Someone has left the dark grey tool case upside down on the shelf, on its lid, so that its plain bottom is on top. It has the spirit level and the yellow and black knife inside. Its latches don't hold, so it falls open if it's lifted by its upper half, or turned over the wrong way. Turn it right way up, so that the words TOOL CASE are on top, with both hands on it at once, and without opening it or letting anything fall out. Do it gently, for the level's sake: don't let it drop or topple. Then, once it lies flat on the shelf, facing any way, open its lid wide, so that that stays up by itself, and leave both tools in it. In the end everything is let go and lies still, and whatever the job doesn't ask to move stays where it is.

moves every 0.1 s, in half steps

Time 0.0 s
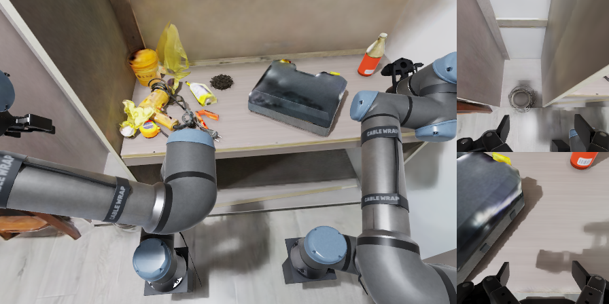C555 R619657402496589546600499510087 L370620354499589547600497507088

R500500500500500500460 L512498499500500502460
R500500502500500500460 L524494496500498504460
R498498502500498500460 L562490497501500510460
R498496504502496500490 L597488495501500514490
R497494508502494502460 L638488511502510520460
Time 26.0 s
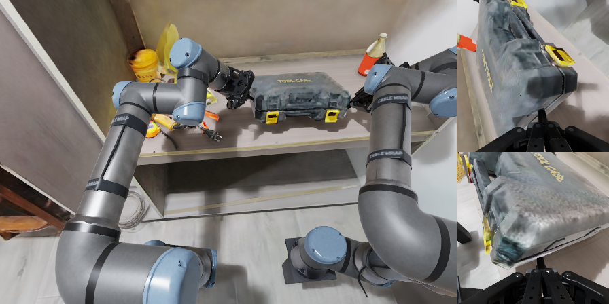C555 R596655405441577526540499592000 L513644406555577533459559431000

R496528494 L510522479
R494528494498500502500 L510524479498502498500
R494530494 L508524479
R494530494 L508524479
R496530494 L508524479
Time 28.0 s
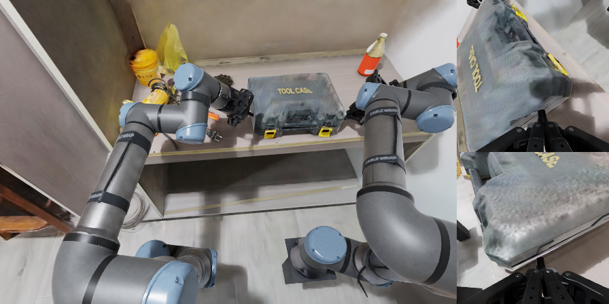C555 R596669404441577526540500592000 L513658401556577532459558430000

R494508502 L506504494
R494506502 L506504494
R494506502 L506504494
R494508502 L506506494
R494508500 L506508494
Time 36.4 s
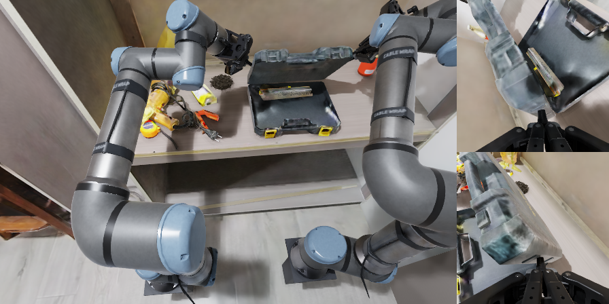C555 R596627434441572536540488591000 L512626429555572542458568439000

R493482540 L499488538
R495482542 L499488542504502498500
R494482546506498500500 L501488544504500498500
R495484536 L501492536
R495486538 L501492538504500500500
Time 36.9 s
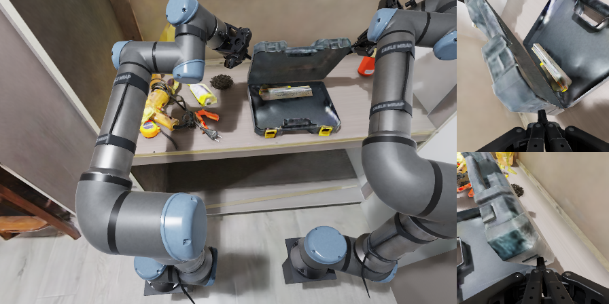C555 R596624440441571538540485591000 L512623435555571544458569441000

R493488540506500502500 L501494540
R493488544 L501494544504500500500
R492488546506500502500 L500494546
R493492538 L499496538
R493494540 L499498538504502498500
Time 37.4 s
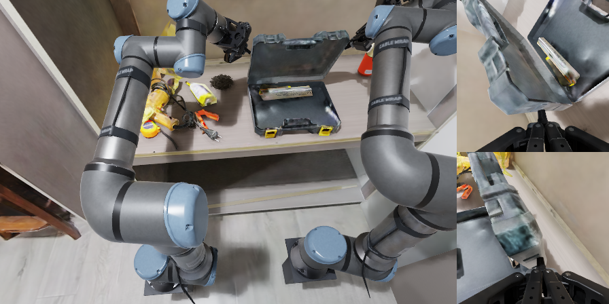C555 R595623446441570539540483590000 L512622442555570546458570442000

R493494540504498500500 L499500540
R493496544506498500500 L501500544506502498500
R492496548506498500500 L500502546
R493496538 L501502538
R493498540 L501504538504500500500
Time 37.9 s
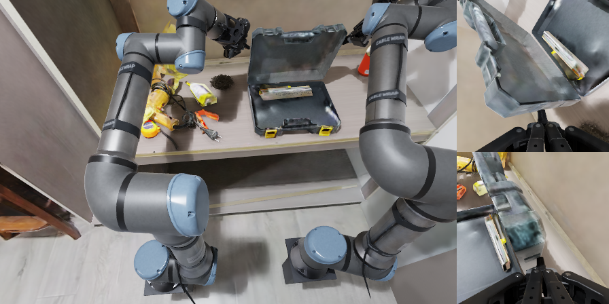C555 R595622452441569541540481590000 L511622448555569547458572445000

R493500540504500502500 L501504540
R493502544506500502500 L501506542504500500500
R493502542 L501506540
R491504543 L501508542
R491504543506500500500 L501510542504502500500
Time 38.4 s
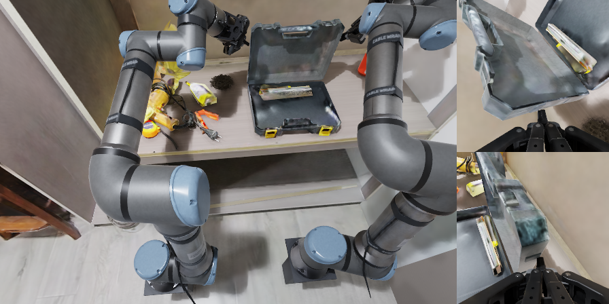C555 R595623458441568543540479589000 L511622454555568549458573446000

R491504539 L501510538
R491506537 L501510536
R493506536 L501512536504500500500
R494506530 L502510528
R494504524502498502500 L502510522
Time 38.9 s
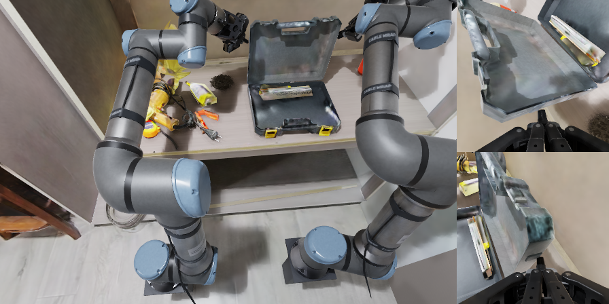C555 R594624464441568544540478589000 L511623459555567550458574447000

R505500516 L493506515
R515496511 L481502509
R530482506 L470486504
R542468503 L458472501
R548456504 L452456500
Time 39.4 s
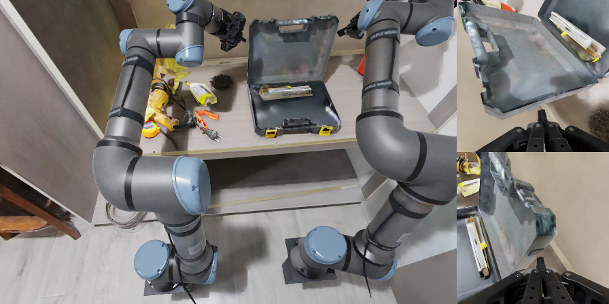C555 R597622466440567544540477589000 L508622461555567550458574448000

R550446502 L450444498
R546442502 L454442498
R542442501 L458440499
R530456500 L468456500
R520470502 L480470500
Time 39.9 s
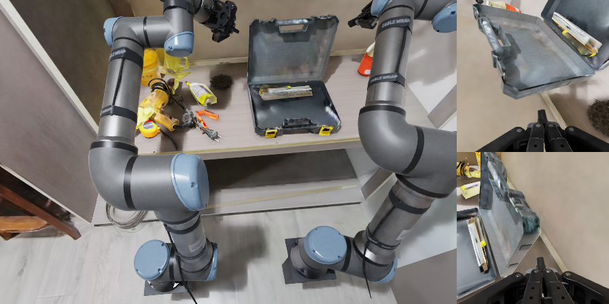C555 R603614466440567544540477589000 L502614460555567551458574448000

R510484501 L490486501
R502492500 L496494502
R500500500 L500500500
R500500500 L500500500
hold
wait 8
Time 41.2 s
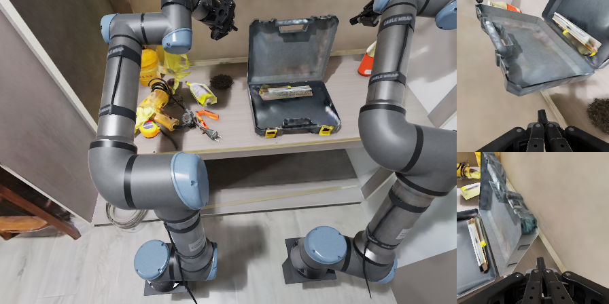C555 R604613466440567544540478589000 L501612460555567550458574448000

R503496484500500500540 L499498484500500500540
R504494468500500500540 L498496470500500500540
R508492442500500500540 L498492442500500500540
R510490423500500500540 L498488422502500500540
R513488415500500500540 L497486413502500500540
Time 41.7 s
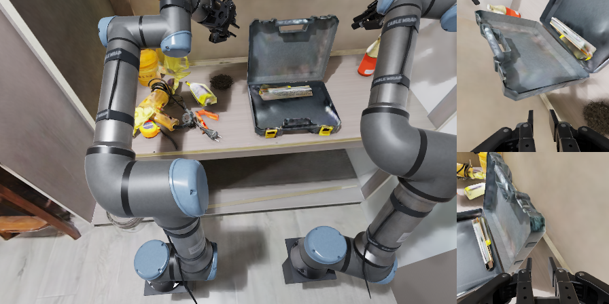C555 R604612460440567544540477589033 L501612454555567550458574448033

R513488413500500500540 L495486411502500500540
R510490425500500500540 L496488423500500500540
R509492438500500500540 L497490438500500500540
R505496458500500500540 L497494458500500500540
R504498474500500500527 L498496474500500500529
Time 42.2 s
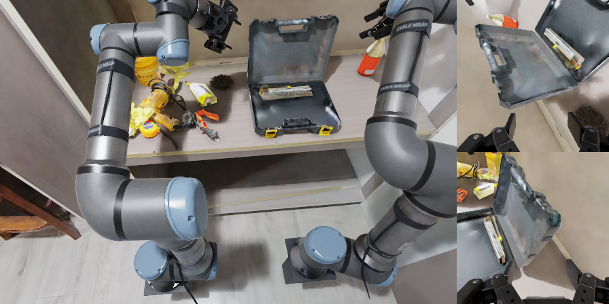C555 R606610450440567544540477589077 L501610444555567551458574448077

R503500486500500500512 L497498486500500500515
R500500494500500500507 L499498492500500500508
L498500496
hold
hold
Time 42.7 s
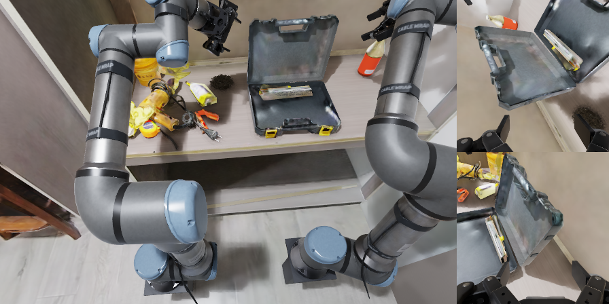C555 R606610449440567544540477589087 L501610443555567550458574448088

hold
hold
hold
hold
hold
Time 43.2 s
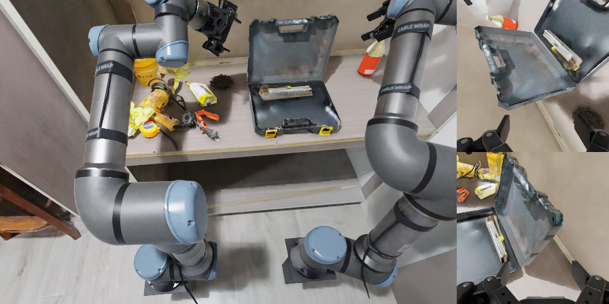C555 R606610449440567544540477589087 L500610443555567550458574448088

hold
hold
hold
hold
hold
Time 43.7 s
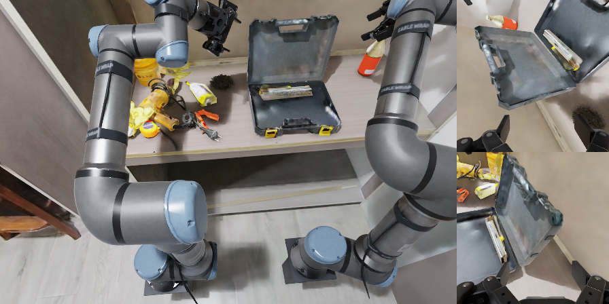C555 R606610449440567544540477589087 L500610443555567551458574448088

done
